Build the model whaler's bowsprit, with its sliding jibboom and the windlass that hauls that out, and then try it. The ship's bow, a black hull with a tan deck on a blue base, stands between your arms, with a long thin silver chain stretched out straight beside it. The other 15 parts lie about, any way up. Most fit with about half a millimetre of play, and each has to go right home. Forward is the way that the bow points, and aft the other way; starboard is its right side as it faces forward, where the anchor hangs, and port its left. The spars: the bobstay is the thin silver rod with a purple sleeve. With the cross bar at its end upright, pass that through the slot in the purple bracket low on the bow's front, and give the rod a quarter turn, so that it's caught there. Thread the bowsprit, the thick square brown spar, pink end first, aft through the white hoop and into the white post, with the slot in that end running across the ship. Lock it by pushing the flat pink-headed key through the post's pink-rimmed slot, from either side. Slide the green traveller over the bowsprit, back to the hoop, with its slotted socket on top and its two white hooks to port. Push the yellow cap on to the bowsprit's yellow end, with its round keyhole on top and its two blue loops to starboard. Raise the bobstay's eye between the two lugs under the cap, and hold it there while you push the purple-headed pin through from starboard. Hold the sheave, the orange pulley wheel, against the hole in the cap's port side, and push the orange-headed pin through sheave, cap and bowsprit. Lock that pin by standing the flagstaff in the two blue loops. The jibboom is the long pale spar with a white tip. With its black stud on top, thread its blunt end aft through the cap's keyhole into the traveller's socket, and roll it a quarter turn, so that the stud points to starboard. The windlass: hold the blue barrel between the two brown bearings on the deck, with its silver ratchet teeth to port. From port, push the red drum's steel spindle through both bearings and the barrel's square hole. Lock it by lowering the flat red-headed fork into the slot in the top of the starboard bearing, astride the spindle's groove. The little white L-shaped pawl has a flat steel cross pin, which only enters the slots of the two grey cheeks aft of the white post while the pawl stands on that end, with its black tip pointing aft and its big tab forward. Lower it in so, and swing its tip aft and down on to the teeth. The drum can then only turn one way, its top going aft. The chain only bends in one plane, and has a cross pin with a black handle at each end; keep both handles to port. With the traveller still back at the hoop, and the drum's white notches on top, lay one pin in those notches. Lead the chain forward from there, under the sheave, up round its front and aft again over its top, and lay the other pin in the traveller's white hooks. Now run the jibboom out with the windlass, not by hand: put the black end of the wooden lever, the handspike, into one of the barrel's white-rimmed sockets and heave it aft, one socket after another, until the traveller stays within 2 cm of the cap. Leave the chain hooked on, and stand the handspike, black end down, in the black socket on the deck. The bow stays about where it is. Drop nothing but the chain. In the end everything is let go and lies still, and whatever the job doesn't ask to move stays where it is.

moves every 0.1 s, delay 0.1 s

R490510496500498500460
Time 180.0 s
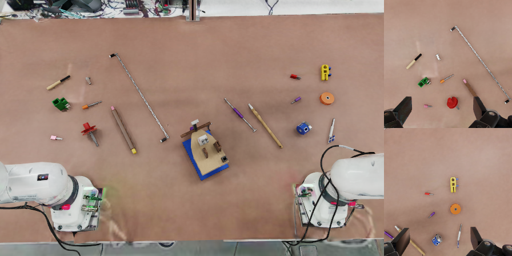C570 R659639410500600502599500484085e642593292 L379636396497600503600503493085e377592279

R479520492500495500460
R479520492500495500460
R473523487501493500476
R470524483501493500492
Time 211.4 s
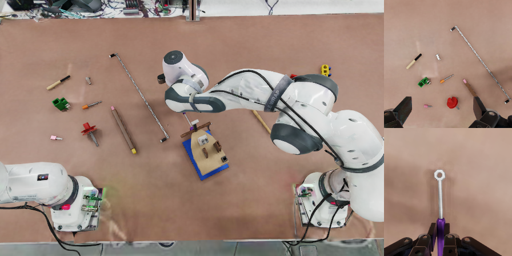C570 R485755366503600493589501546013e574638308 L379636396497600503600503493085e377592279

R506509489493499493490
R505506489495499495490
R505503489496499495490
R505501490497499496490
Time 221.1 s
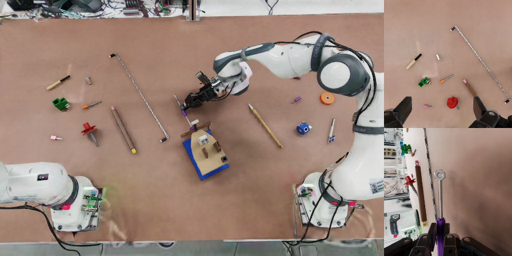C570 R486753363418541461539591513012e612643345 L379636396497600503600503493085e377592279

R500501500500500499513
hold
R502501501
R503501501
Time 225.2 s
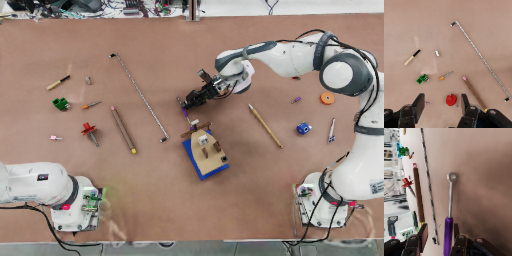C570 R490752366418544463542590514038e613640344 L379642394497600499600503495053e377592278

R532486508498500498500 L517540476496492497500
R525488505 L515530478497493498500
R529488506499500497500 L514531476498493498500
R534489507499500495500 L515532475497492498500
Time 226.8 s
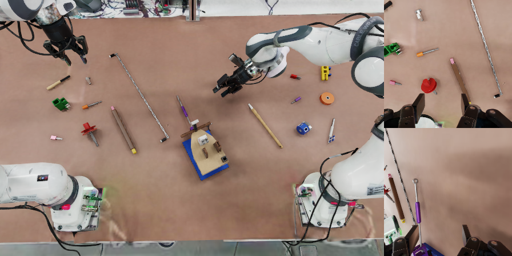C570 R530747381430564468565576509063e626620335 L392683375505597478598499517053e378591274

R539495509498501494500 L516536474496491498500
R530495506498501496500 L514528479498492498500
R531494506498501495500 L514530479497492498500
R533495506499500494500 L515532479497492498500
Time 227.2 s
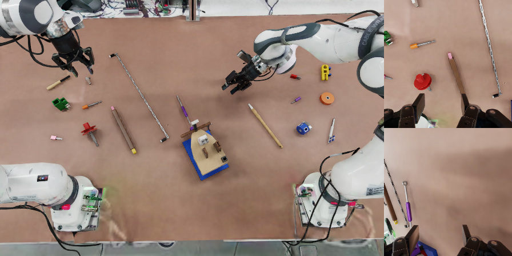C570 R542746385434569469570571507063e628617332 L395693370508596474597498523053e379591274

R537495508499500493500 L517537477496491498500
R528494506499500495500 L515530482497493498500
R529494506498500495500 L515533482496493498500
R532495507498500495500 L516536483496492498500
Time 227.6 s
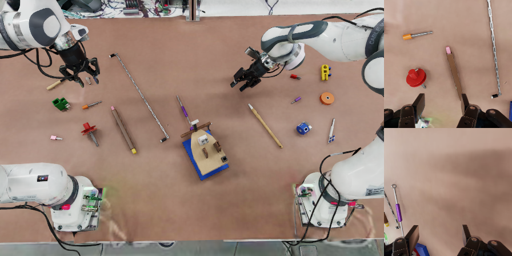C570 R554746389440574470577564506063e629614330 L398703363511595471596498529053e379591275

R538496509498501494500 L518541481495491498500
R528496506498500496500 L516533485496492498500
R530496507498500495500 L516535484495492498500
R532496507498500494500 L517536483495492498500
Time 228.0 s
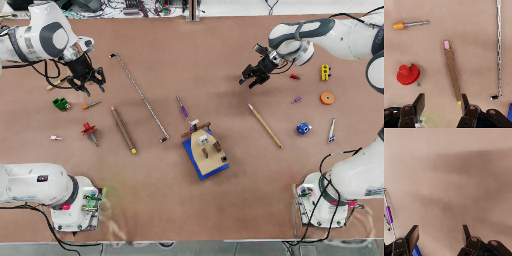C570 R564745392445578471581559504063e631613329 L401712359514594467594498534053e379592277

R537496510499501493500 L518541481494491498500
R527496508499500496500 L516533484496493498500
R528496508499500496500 L516535483495492498500
R531496509498500495500 L517536483495492499500
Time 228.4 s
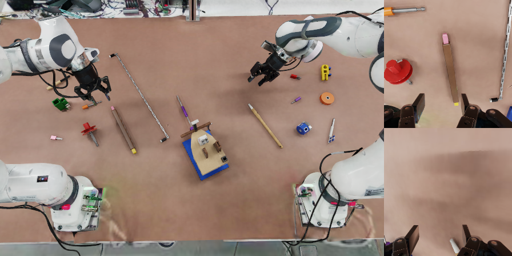C570 R575745396450582472585552503063e632611327 L404722354517591464592498540053e379592282

R536497511498500493500 L518541480494491499500
R526497510498500495500 L515533484496493499500
R527496513498500495500 L515533484496493499500
R530496515498500495500 L515533484495492499500
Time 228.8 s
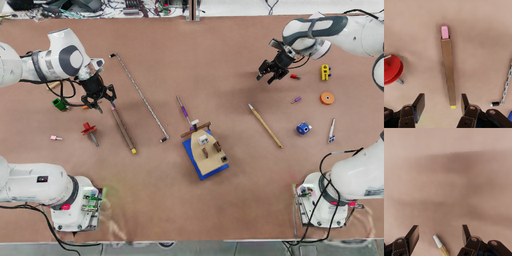C570 R586745398457586473589545501063e634610326 L408732350521589460589499545053e379594287

R536496517498500494500 L517536482495491498500
R526497514498500496500 L514529485496493499500
R527497515498500495500 L510520490497495499500
R530498515498500494500 L508510494499496500500
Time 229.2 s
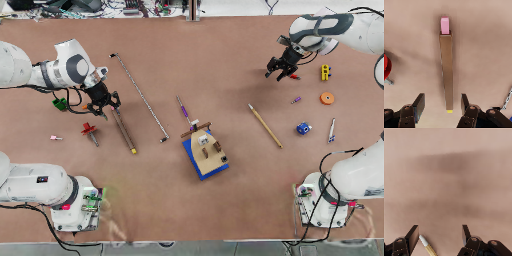C570 R597744402463589473592538499063e635610326 L410741346524587457587500549053e379596293

R535498517498500493500 L507503498500497500500
R525499514498500496500 L506501499500497500500
R527499515498500496500 L506500498500497500500
R530500516498500494500 L506500498500497500500
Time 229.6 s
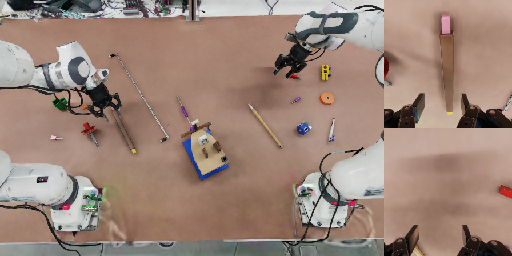C570 R607743405469592474595531497063e636610326 L411742345524587457587500550053e379596295

R537500519498500493500 L506500498
R526501516498499495500 L504501498
R528503517497500495500 L501501498
R531504518497500494500 L499501498
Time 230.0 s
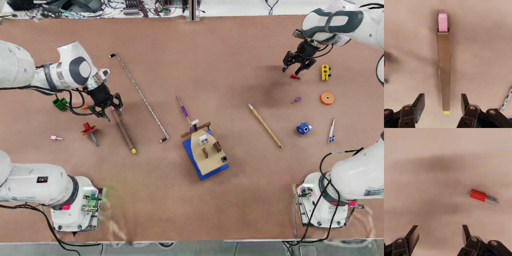C570 R618741409476594475597524495063e637610326 L412742345525587457586500552053e379596294

R537506521497500493500 L499500498
R527507519497500495500
R528509520497500495500
R531509521497500494500
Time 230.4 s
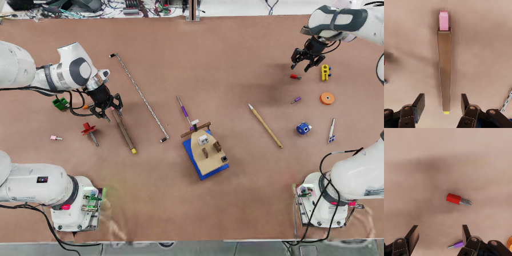C570 R629740412482595475598516493063e638611327 L412743345525587457585501552053e379596294

R538509522497500492500
R528509519497499495500
R530509520497499495500
R532509521497500494500
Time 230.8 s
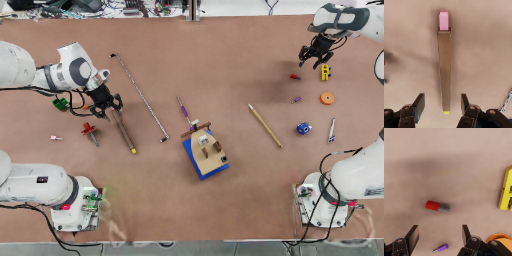C570 R640739416489596475599509491063e639613329 L412743345525587457585501552053e379596294

R539508522497500492500
R529509519497500494500
R530509520497500494500
R532510520497500493500
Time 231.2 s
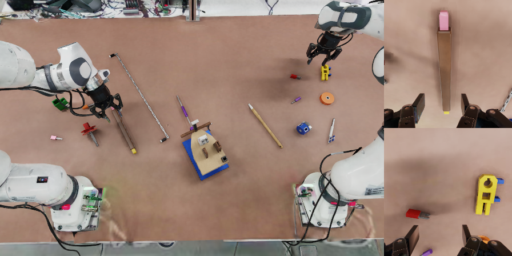C570 R650739420496597475599501489063e640615332 L412743345525587457585501552053e379596294

R535509521497500493500
R529510519497500494500
R525510518497499495500
R521510517497499496500
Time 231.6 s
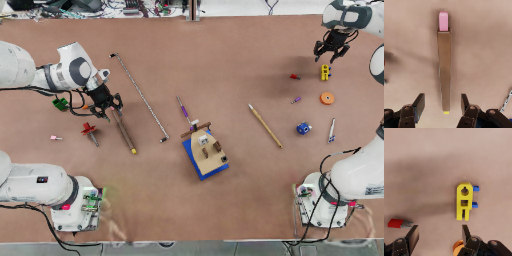C570 R660738423503597475599494487063e641617334 L412743345525587457585500552053e379596294

R518510515497499496500
R515510514497499497500
R513510513497499497500
R510510512497499498500
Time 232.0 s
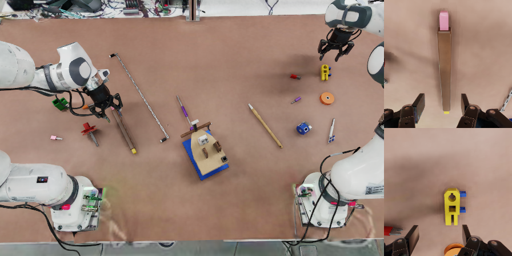C570 R666738426506597475598490486063e642619336 L412742345525587457585501552053e379596294

R509510511497498498500
R509511511497498498500
R509511511497498498500
R507511510497499499500
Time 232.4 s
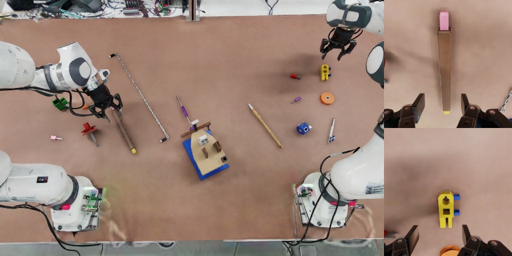C570 R669738427508596475598488485063e642621337 L412742345525587457585501552053e379596294

R505511509497499499500
R502510508497498500500
R501510508497498500500
R500510507497498500500
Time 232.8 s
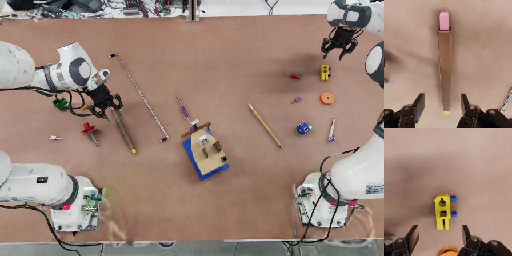C570 R671738427509596475598487485063e643622338 L412742345525587457585501552053e379596294

R500510507497498500500
R500510508498498500500
R500507509
R500502508
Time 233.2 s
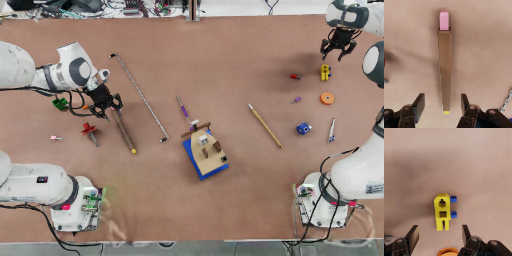C570 R671741428510596472598486485063e643624340 L412742345525587457585501552053e379596294

R499498506
R499495503
R498495500
R499497498
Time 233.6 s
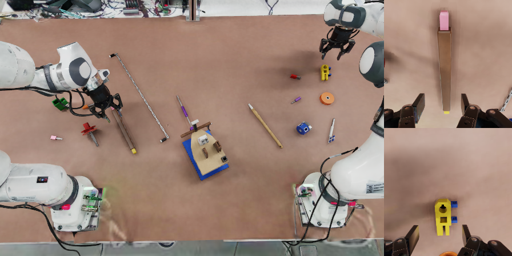C570 R671741430510596472598486486063e643626341 L412742345525587457585501552053e379596294

R499498497
R499499496
R499499496
R499499496
R499499496
R499498497
R498498497
R498499497
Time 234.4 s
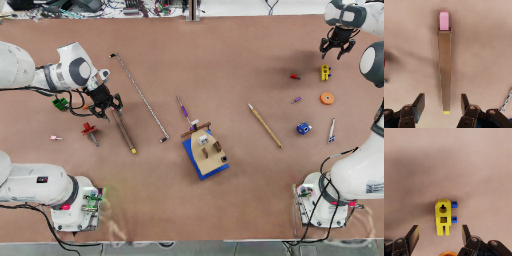C570 R671741430510596473598486487063e643626341 L412742345525587457585501552053e379596294

R499499497
R500500498
hold
hold
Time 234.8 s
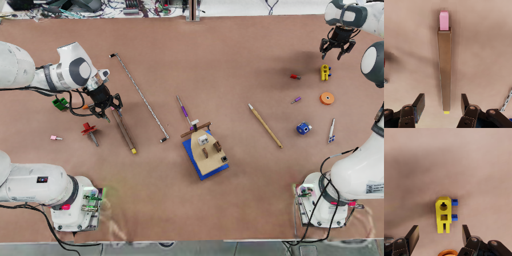C570 R671740429509596472598486487063e643625340 L412742345525587457585501552053e379596294

R500501502
R500501502
R500501502
R500501502
R500501502
R500501502
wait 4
L504513494
L508523489
L510531486
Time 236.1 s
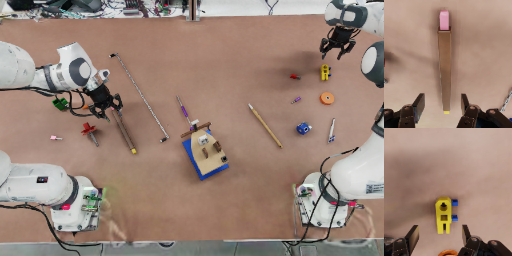C570 R671740429509596473598487487063e643625340 L412743344526587457585500552053e379596294

L511535487
L512536489
L512533492
L510526496
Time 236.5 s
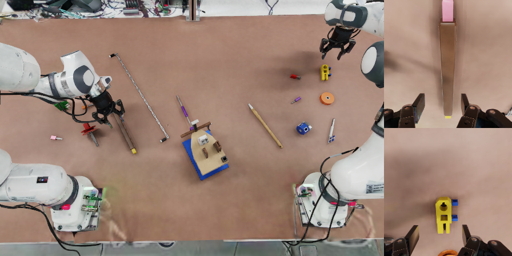C570 R671740429509596473598487487063e643625340 L414749340526587457585500552053e380597296

L509523497
L509521498
L509521497
L508519498
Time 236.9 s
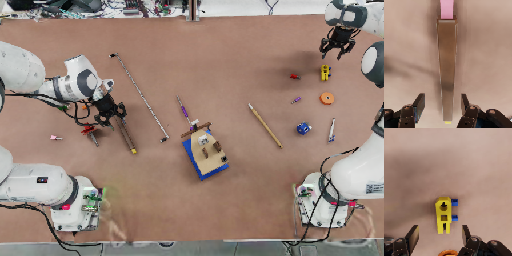C570 R671740429509596473598487487063e643625340 L415752338526587457585500552053e380599299

L508519497
L508519497
L508519497
L508519497
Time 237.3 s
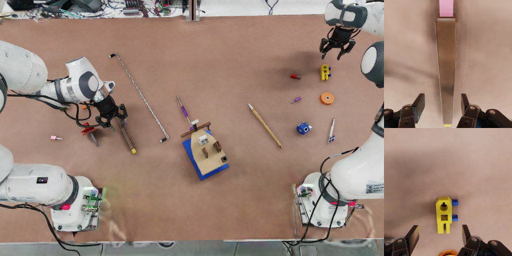C570 R670741429509596473598487487063e643625340 L416755337526587457585500552053e380599301

L508517498
L507515499
L507514499
L507513500
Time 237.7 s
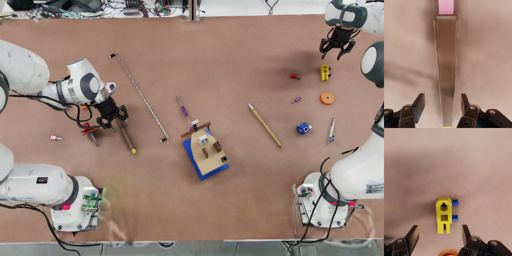C570 R670741429509596473598487487063e643625340 L416756337526587457585500552053e380600302

L506511499
L504508499
L502504501
L501501503
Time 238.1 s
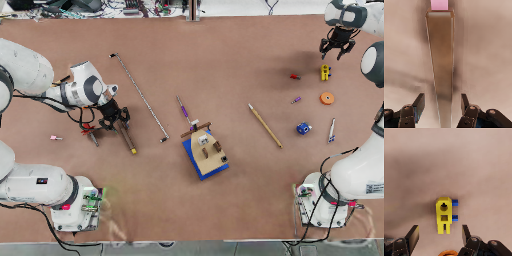C570 R670741429509596473598487487063e643625340 L417759336525587457586501552053e381601304

L501498504
L501497503
L500498502
hold
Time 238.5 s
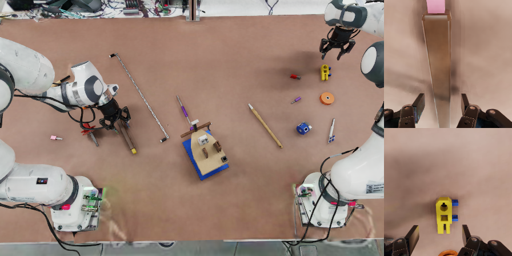C570 R670741429509596473598486487063e643625340 L418759337525587458585500552053e381602305

hold
L499499499
L499499499
L499499499
L499499499
L499499499500500500460
L499499499500500500460
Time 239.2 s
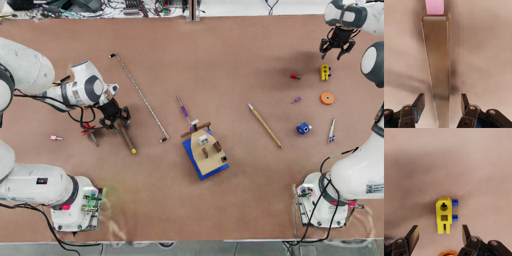C570 R670741429510596473598486487063e643625340 L418759337525587458585500552052e381602305

L499499499500500500460
L499499499500500500465
L499499499500500500479
L499499499500500500479
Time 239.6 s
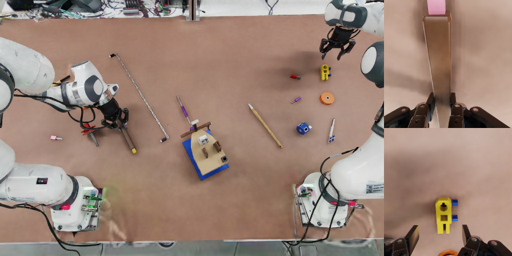C570 R671741429510596473598486487063e643625340 L418759337525587458585500552022e381601305

L499499499500500500479
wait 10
L499481499501502500490
L499464499501504500490
L497447500503512499490
L493436502506519499490
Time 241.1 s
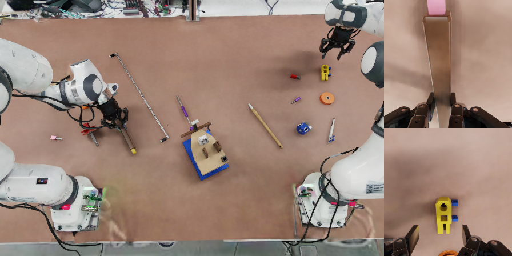C570 R671741429510596473598486487063e643625340 L418753336526586456587499549022e381599299

L488433502508525500490
L485434502508527501490
L484436501508528501490
L484438502508529501490
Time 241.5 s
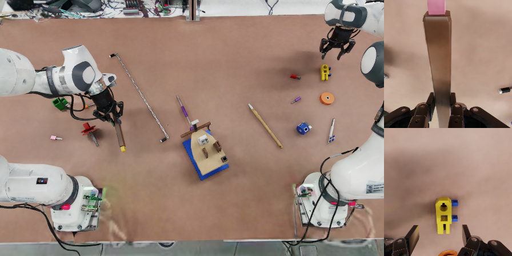C570 R671741429510596473598486487063e643625340 L416734336518588456596494527022e381593282

L484439504507529501490
L485439506507529501490
L486438507507529501490
L486438508507529501490
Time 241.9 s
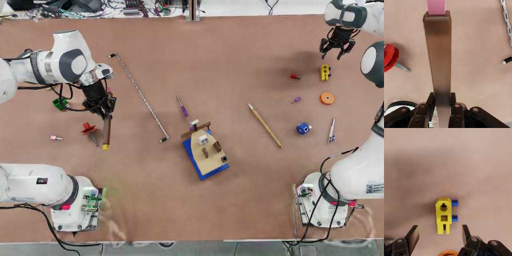C570 R671741429510596473598486487063e643625340 L412718335510589456600490502022e381591269

L486437509507529502490
L485437509507529502490
L485436510507528502490
L485436510507528502490
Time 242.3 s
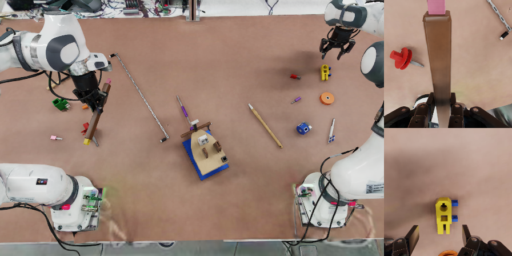C570 R671741429510596473598486487063e643625340 L409700335499591459596489474022e381591257

L484435511507528503490
L484434511506528503490
L487434513506528503490
L489433515506528503490
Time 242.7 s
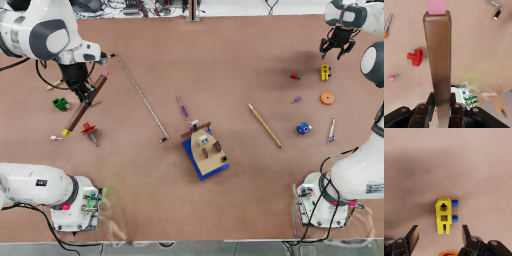C570 R671741429510596473598486487063e643625340 L405681335489593465584490447022e380592249

L495433518506528504490
L500433521506528504490
L510437526505528504490
L518440531505528505490
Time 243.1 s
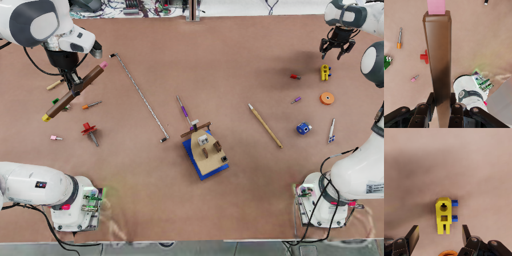C570 R671741429510596473598486487063e643625340 L405663336480594473566493425022e379593245

L521455531504523505490
L522470531503517505490
L519483530502512505490
L514490529501509505490
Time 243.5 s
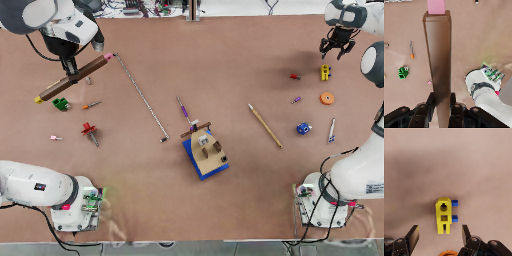C570 R671741429510596473598486487063e643625340 L411650340475595483548497412022e378593247

L511492527501507505490
L509492525501506505490
L509491524502506505490
L509490523502506505490
